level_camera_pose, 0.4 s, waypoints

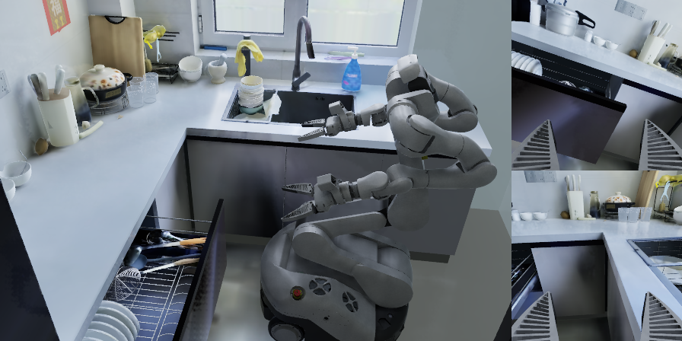R 204 1056 1844, -92 35 17, 19 2 98, 119. L 102 1056 1335, -92 36 16, 4 -31 95, 119. Base. Camera 1109, 0 56 83, 100 0 0
R551764711408535517519502598119 L526764584408536516504469595119 B500500500

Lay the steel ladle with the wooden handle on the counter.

L525764584408536516504469595119 B519501496
